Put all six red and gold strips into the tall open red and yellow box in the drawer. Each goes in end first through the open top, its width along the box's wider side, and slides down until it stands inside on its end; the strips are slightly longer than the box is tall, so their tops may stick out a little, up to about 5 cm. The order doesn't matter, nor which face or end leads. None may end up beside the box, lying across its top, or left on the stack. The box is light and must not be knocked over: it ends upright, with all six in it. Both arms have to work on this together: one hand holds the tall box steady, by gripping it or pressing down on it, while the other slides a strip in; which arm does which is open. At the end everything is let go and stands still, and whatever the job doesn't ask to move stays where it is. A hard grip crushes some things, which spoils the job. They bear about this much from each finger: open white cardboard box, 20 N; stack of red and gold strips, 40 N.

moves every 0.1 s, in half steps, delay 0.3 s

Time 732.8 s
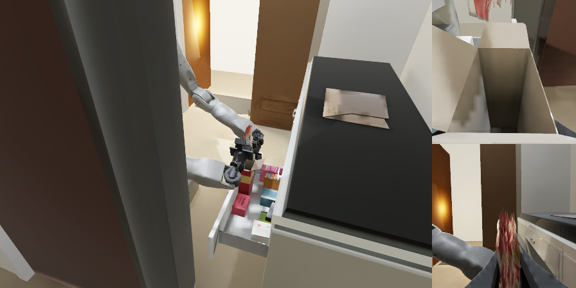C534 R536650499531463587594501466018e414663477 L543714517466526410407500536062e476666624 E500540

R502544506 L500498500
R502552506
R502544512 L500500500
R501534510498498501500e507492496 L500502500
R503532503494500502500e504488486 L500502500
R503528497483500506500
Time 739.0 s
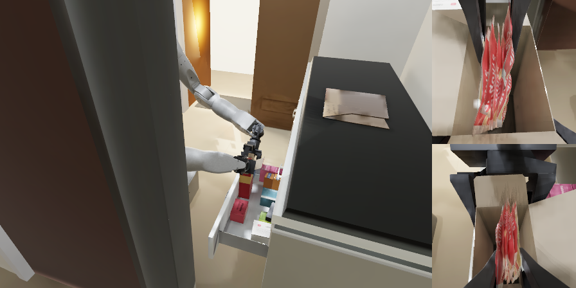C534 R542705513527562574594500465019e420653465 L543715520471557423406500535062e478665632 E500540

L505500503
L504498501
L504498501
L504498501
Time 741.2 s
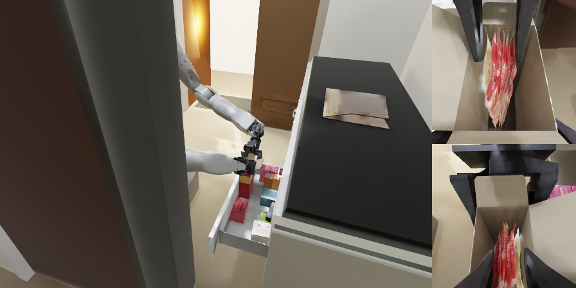C534 R541705512526561575594501466029e419653465 L544715520471558424406500535070e479665632 E500540

R493454452496500499512 L504484520
R493462441491498503511 L504476526
R494464443489498504507 L508474531
R505482437487498500500 L509474533
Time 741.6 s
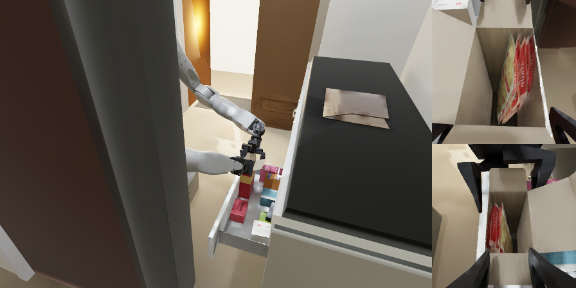C534 R537698502527562573594502465039e415649459 L545714521472558424406501535089e479665633 E500540

R506506435487498500500 L506472532
R505520444488498502500 L504472530
R501528453488496502500 L504472526
R501530453490496501500 L501472523
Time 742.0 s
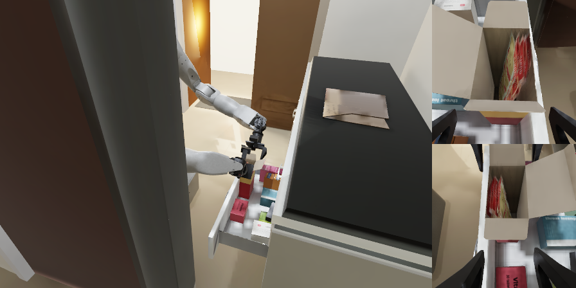C534 R535698491523570568594503466047e415645455 L548708527472558424406501535089e480664637 E500540

R506524454490498501500 L499472517
R508522453490496501500 L498474513
R510522454492496501500 L497476509
R510522461492496501500 L496476508
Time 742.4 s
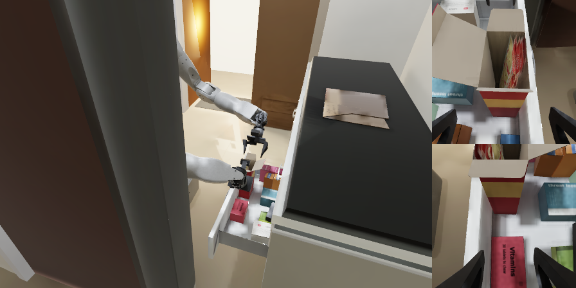C534 R532709480518577561594504467047e417644455 L549703531472558424406501535089e481663641 E500540

R508526460492496501500 L495484504
R507528458492496501500 L495494504
R510526461492496501500 L494498502
R509528463492498501500 L494498502
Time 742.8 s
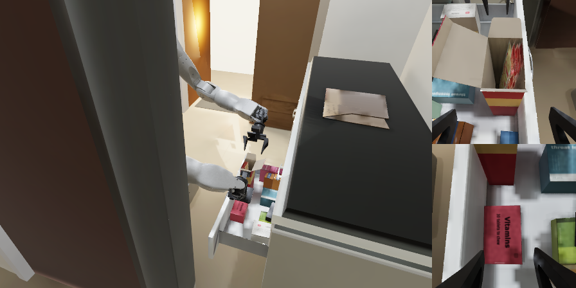C534 R531719469514583555595505469047e420643455 L550698532472558423406501535089e481663643 E500540

R510532467492498501500 L494498502
R511532471491498499500 L494500502
R513530483493500498500
R516522497496500495500
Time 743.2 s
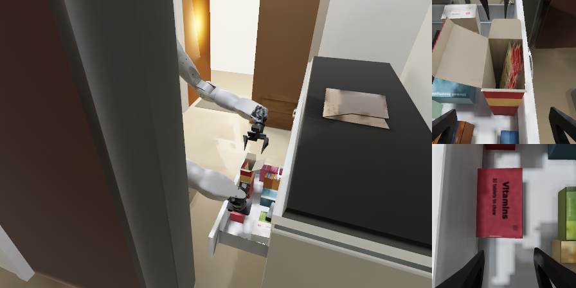C534 R529729459509587548595506471047e425643457 L550698533472558424406501535089e481663643 E500540

R518516503498500494500
R516512505499500496500
R516502505
R518496511500500494500 L500496500
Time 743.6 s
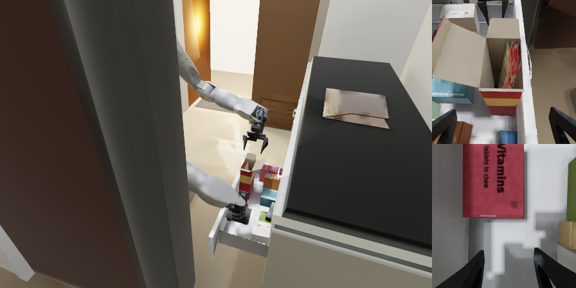C534 R528738454509590543595505470047e428644460 L549698533472558424406500535089e481663644 E500540

R520494510500500494500 L499496498
R516496510
R515498512501500496500 L499496498
R515500514500500494500 L500496500
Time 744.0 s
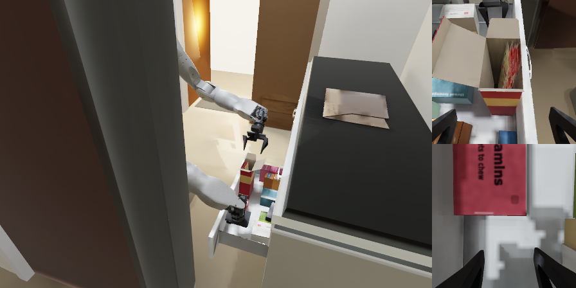C534 R528742454509591540595504469047e430645462 L549698533472558424406500535089e481663644 E500540

R515498512500500494500 L500496500
R513494513 L500496500
R511490515
R515486512
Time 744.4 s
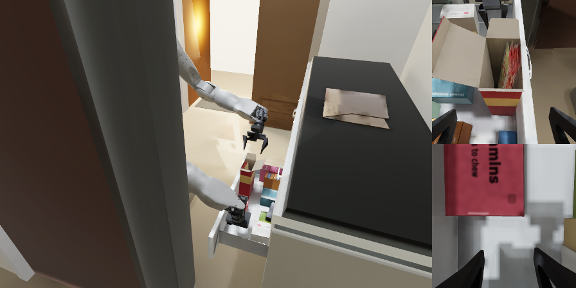C534 R528744453510592539595502469047e430646463 L549698533472558424406500535089e481663644 E500540

R513486508
R516486510
R516486510
R513486508
R508490506
R505492503
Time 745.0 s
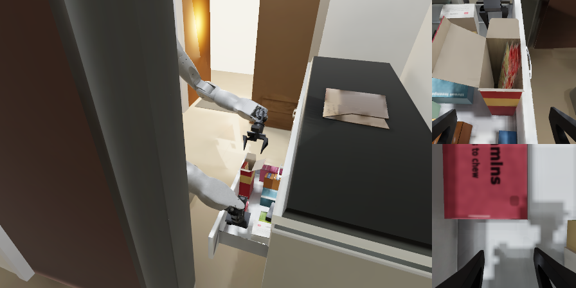C534 R528745454510592539595502469047e430646463 L549698533472558424406500535089e481663644 E500540

R502494499
R502494499
R500496500
R500496500
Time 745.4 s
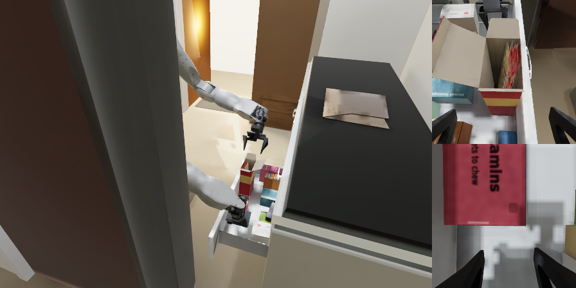C534 R529745455511591539595502469047e430646464 L549698533472558424406500535089e481663644 E500540

R500496500
R500496500
hold
R499496498
R499496498
hold
R500496500
R506498513 L499496498
R514498523
R515500533
R516500541 L499496498
R514498542
R511498539
R510500537
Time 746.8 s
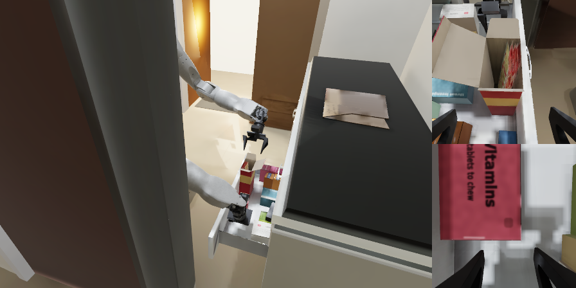C534 R531745459512591540595501469047e431647464 L549698533472558424406500535089e481663644 E500540

R508502537
R505504534
R504504530
R501504521
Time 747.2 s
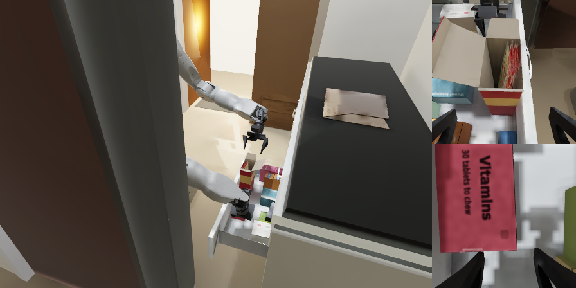C534 R534744465513591540595501468047e432648466 L549698533472558424406500535089e481663644 E500540

R498502513
R496492506
R494484500
R492460490
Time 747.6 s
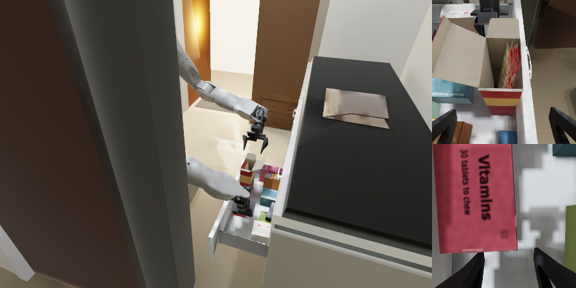C534 R536744469512591540595501469047e432648467 L549698533472558424406500535089e481663644 E500540

R487440475
R487416466
R488402464
R489402472
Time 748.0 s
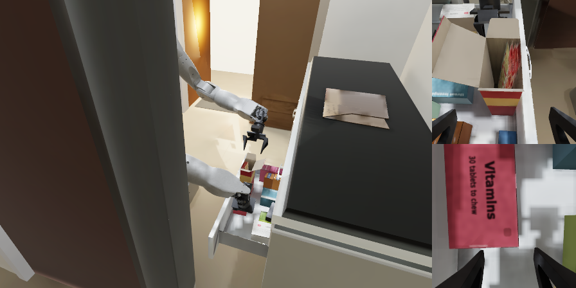C534 R536739471512591540595501470047e430647465 L549698533472558424406500535089e481663644 E500540

R491408478
R494446487
R499478490
R496498493
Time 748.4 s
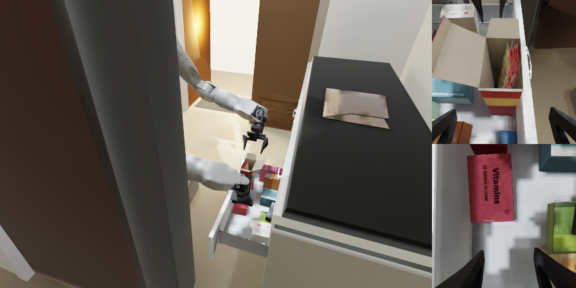C534 R534722467511591540595502470047e424642456 L549698533472558424406500535089e481663644 E500540

hold
hold
hold
hold
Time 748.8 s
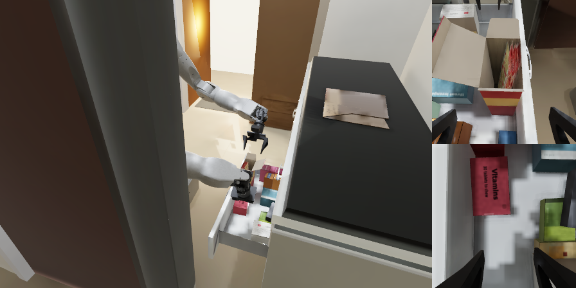C534 R534716464512591540595500469047e422640453 L549698533472558424406500535089e481663644 E500540

hold
hold
hold
hold
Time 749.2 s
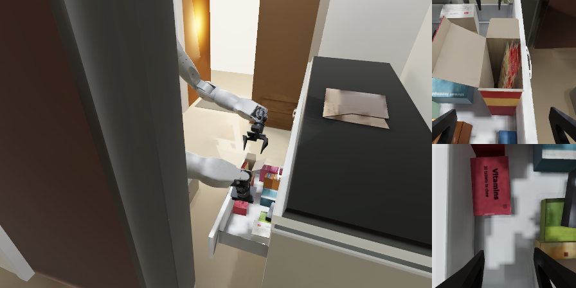C534 R534717464512591540595501469047e422640453 L549698533472558424406500535089e481663644 E500540

hold
hold
hold
hold
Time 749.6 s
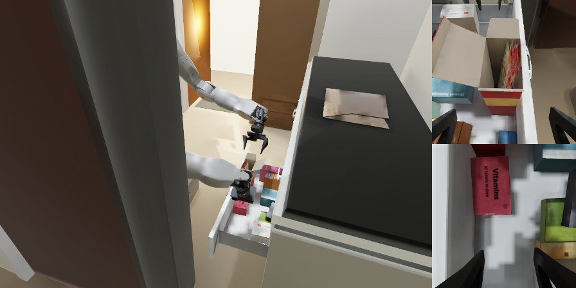C534 R534717464512591540595501469047e422640453 L549698533472558424406500535089e481663644 E500540

hold
hold
hold
hold
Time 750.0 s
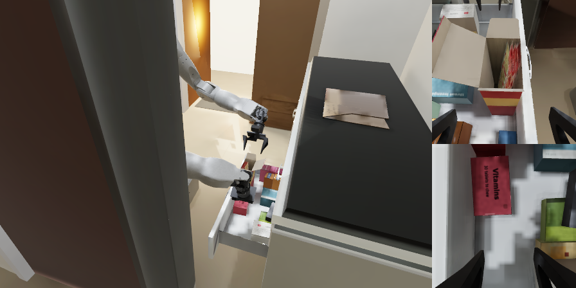C534 R534717464512591540595501469047e422640453 L549698533472558424406500535089e481663644 E500540

hold
R500496500
done
